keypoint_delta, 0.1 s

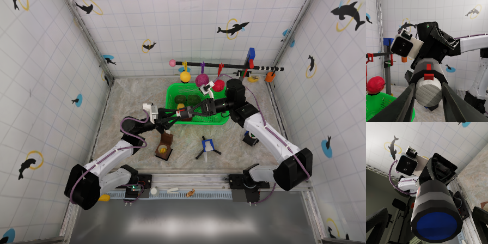R 13 587 385, -98 8 -17, -1 86 51, 95. L -47 597 378, 95 -26 18, 17 -3 -98, 29. Camera 945, -3 87 50, 100 4 0

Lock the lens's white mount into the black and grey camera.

R500500500 L502496501498500508502497487
